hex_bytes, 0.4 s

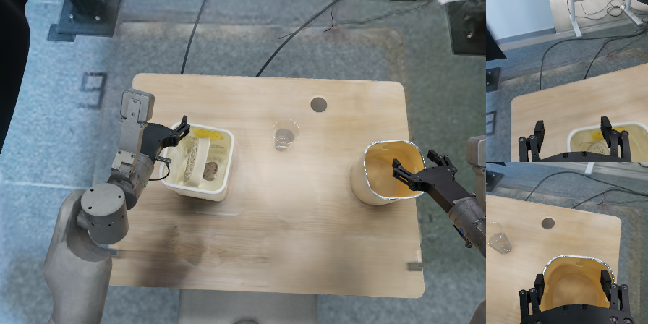R 349 655 187, -20 59 78, 97 0 25, 70. L -160 639 275, 18 51 84, 97 5 -23, 70. Camera 890, 0 96 27, 100 0 0

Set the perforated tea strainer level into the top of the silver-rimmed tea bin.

80080080080080080000071AA1184F89472A851000
